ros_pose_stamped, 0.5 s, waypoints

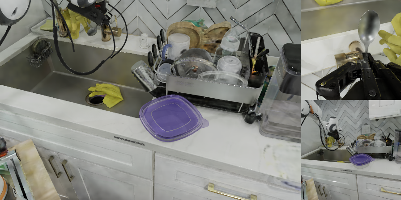R 581 453 379, 19 47 -86, -50 80 33, 5. Camera 171 -470 813, 44 59 -67, 80 -60 0
pose: {position: {x: 0.5811, y: 0.4526, z: 0.3789}, orientation: {x: -0.233, y: 0.936, z: 0.214, w: 0.154}}
gripper: {position: 0.0053}

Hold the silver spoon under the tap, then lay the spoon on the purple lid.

pose: {position: {x: 0.5996, y: 0.4439, z: 0.3799}, orientation: {x: -0.222, y: 0.940, z: 0.206, w: 0.156}}
gripper: {position: 0.0000}
